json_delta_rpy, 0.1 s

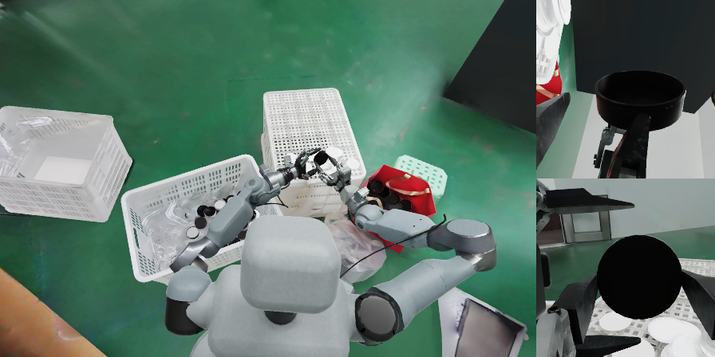R 623 -147 497, 82 57 3, 57 -82 0, 63. L 626 -143 498, 57 -82 0, 19 13 97, 101. Camera -137 33 1496, 54 2 -84, 8 -100 2

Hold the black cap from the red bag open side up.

{"right": {"grip": 0.52}, "left": {"grip": 0.96}}
